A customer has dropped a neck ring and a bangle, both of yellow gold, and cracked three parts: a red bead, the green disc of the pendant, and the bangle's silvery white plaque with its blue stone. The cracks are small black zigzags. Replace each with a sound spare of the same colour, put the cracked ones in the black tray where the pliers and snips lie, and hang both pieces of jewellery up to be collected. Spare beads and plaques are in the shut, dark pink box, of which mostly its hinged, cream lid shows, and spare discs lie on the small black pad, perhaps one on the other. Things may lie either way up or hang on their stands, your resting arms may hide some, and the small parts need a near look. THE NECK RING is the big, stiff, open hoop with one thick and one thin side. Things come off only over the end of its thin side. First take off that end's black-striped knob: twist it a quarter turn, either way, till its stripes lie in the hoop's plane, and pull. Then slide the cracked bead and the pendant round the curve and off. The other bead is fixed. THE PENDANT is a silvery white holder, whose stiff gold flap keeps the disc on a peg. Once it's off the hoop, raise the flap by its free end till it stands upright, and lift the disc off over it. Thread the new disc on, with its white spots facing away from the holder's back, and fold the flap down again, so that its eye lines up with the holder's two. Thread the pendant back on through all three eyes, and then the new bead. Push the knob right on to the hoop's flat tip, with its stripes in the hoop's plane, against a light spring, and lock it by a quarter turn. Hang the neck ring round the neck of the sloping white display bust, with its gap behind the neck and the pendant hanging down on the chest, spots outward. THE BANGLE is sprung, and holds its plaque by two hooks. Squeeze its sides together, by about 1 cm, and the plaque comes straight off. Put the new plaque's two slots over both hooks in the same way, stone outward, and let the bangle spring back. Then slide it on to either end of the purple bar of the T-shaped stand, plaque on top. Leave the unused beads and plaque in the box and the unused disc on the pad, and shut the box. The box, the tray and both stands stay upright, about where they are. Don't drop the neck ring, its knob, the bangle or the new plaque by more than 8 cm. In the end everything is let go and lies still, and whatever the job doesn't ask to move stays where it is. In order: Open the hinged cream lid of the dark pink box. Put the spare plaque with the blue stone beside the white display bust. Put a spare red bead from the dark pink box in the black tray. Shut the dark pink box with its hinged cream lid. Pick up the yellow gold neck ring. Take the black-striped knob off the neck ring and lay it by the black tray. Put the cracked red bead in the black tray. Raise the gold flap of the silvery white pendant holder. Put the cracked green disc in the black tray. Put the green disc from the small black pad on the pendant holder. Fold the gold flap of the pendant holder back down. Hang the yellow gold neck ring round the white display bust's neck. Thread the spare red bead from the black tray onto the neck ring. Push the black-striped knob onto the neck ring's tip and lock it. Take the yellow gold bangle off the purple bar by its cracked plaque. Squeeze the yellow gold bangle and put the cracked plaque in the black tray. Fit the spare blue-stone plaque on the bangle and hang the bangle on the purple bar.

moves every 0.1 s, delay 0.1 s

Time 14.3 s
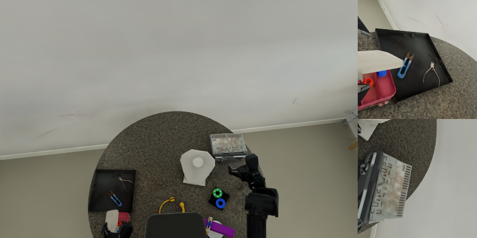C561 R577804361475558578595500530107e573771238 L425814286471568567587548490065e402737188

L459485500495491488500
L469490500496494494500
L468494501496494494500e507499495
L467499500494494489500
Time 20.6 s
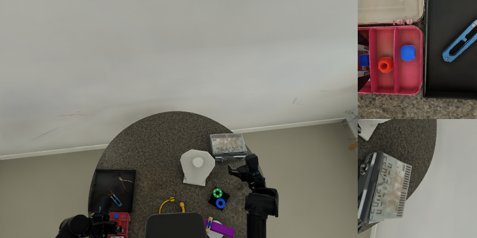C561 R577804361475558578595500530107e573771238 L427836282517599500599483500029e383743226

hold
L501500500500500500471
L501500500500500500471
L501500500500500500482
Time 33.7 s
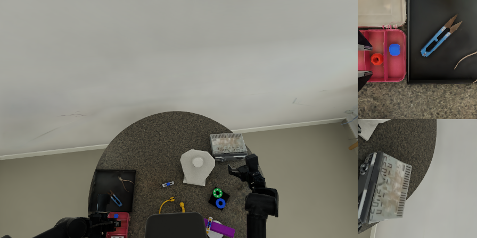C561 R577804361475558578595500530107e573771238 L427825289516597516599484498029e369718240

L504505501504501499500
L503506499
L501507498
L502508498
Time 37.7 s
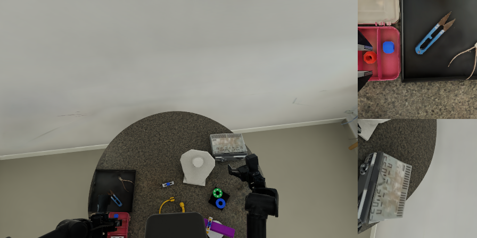C561 R577804361475558578595500530107e573771238 L428827291517596521598483497029e369719239

L502507498
L501508499
L500507500501500500500
L500507501
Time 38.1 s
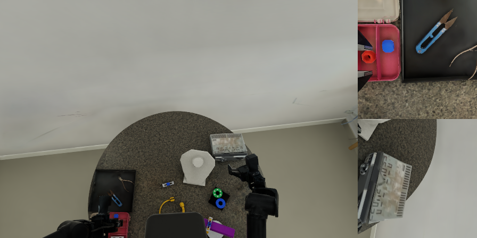C561 R577804361475558578595500530107e573771238 L429829291518596521598483496029e370721239

L501506499
L501503498
hold
hold
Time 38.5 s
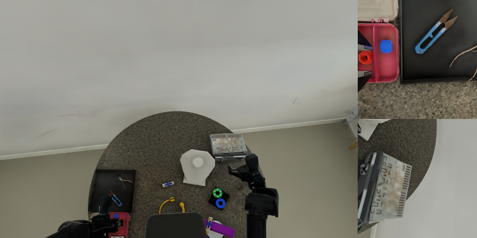C561 R577804361475558578595500530107e573771238 L429831291518596522598483496029e370722238

hold
L500503499
L500506499
L500507498
L500506498
L500504498496500500500
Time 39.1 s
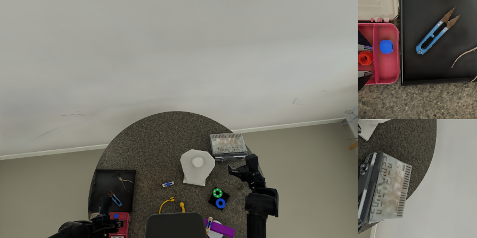C561 R577804361475558578595500530107e573771238 L429833290518596522598483496029e371724238

L501503498492500500500
L500501502491499500500
L500501505491499500500
L499502504491500500500
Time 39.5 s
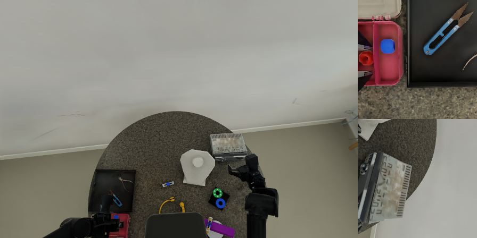C561 R577804361475558578595500530107e573771238 L429834288518598510598482498029e372728239

L500502504491500500500
L500503503495500500500
L500504502498500500500
L500506499
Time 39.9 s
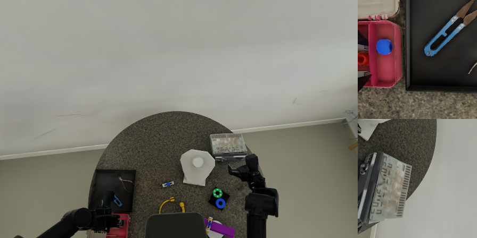C561 R577804361475558578595500530107e573771238 L429835289518598501598482500029e375733242

L500507500
L500506500
L500503500
hold
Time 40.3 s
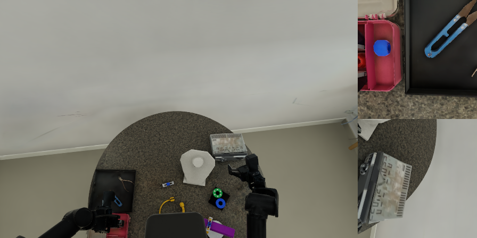C561 R577804361475558578595500530107e573771238 L429837289517598500598483500029e376734242

L501500500500500500471
L501500499500500500471
L500500499500500500479
L500500499500500500479
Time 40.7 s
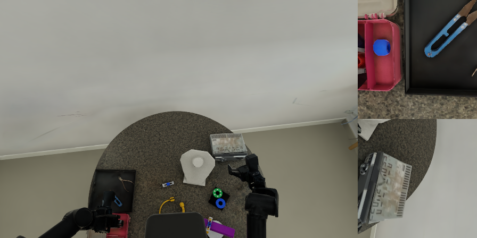C561 R577804361475558578595500530107e573771238 L429837289517598500598483500021e375734242

L500500500500500500479
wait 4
L500489500
L500477500
L501475502504499501490
L503479503507499501490
L508488502512500502490
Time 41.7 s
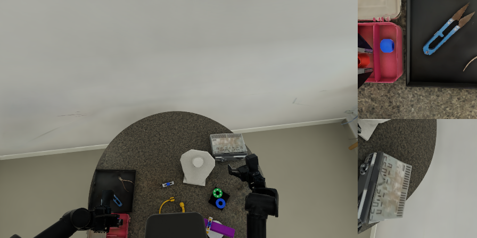C561 R577804361475558578595500530107e573771238 L430830290517598504599483501021e373729241

L511495504517499502490
L516499500517499501490
L516501497516499502490
L516502497516498502490
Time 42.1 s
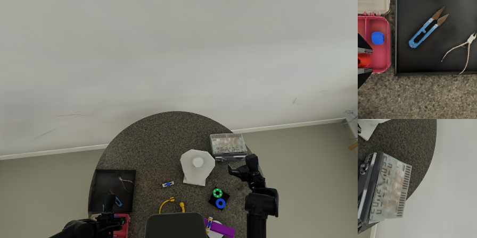C561 R577804361475558578595500530107e573771238 L433827294513595529599487498021e371725237

L517502497517498501490
L517503498517498501490
L517503497516498501490
L515504499516498501490
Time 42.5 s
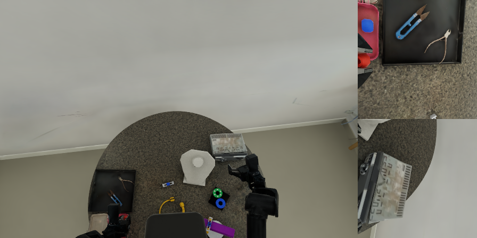C561 R577804361475558578595500530107e573771238 L439827296509584554600491497021e374731230

L514504499517498502490
L514505499517498502490e523527472
L515506499517498502490
L513507501517497502490
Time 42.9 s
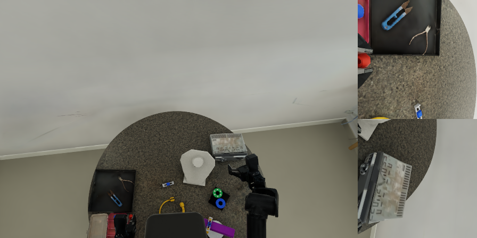C561 R577804361475558578595500530107e573771238 L445827297506566574600495496021e382740221

L513508501517497502490
L512509501515498501490
L510510501513498501490
L508510503511498502490
